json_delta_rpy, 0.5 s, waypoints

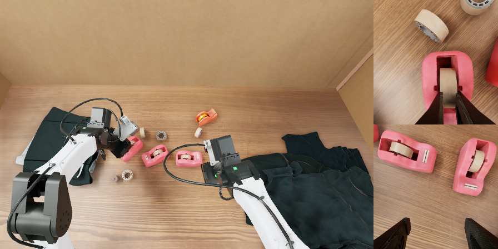R 325 -152 129, 37 12 -92, 29 -96 -1, 57. L 446 166 56, 30 -33 -89, -69 -72 4, 15. Camera 68 -48 889, 49 -1 -87, 0 -100 2

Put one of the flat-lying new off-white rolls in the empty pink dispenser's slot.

{"right": {"position": {"x": -0.1, "y": 0.0, "z": -0.1}, "rotation": {"roll": -0.2, "pitch": -0.1, "yaw": -0.1}, "grip": 0.63}, "left": {"position": {"x": 3.1, "y": -0.1, "z": 1.9}, "rotation": {"roll": 0.0, "pitch": -0.3, "yaw": 0.0}, "grip": 0.32}}
